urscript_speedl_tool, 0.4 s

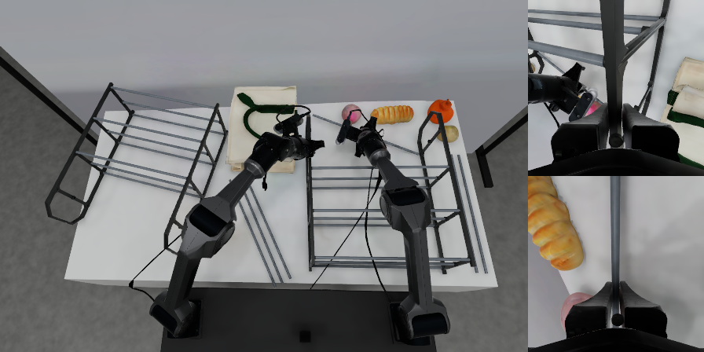R 283 1056 591, 16 79 59, -37 60 -71, 7. L 72 905 457, 45 82 34, -88 47 4, 13. Camera 1084, -7 92 38, 100 8 0

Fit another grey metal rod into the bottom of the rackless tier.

speedl(in_tool([0.009, 0.001, 0.000, -0.06, -0.05, -0.07]), a=5) # right
rq_move(255) # right
speedl(in_tool([0.001, 0.000, 0.000, 0.01, 0.00, 0.00]), a=5) # left
rq_move(255) # left
